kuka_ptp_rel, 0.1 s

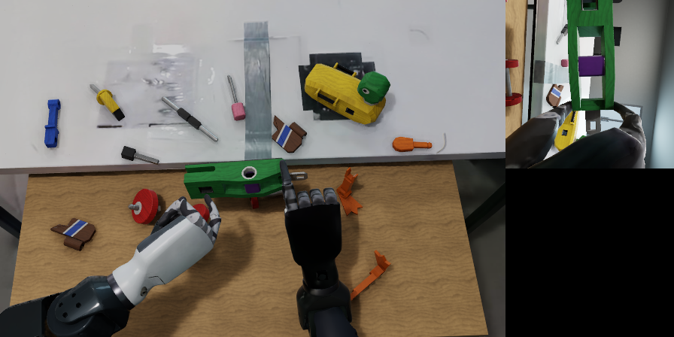R joints -14 2 19 19 -88 8 -56, 477 -53 116, 94 30 -16, 13 11 99, 51, tips 0 95 172, 1 163 187, -13 98 116, -31 103 119, -51 105 116. L joints -34 49 -63 -29 116 10 -16, 423 83 140, 85 -14 -50, 2 -96 29, 30, tips 36 91 174, 37 139 184, 37 94 119, 53 96 115, 70 102 111. Camera 126 -17 905, 42 2 -91, 4 -100 0

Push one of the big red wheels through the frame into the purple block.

R: PTP_REL {A1 0.02, A2 0.06, A3 -0.12, A4 0.00, A5 -0.06, A6 -0.13, A7 0.00}
R: GRIP(1.6)
L: PTP_REL {A1 1.15, A2 1.82, A3 0.56, A4 1.92, A5 -4.61, A6 2.09, A7 5.61}
L: GRIP(35.3)
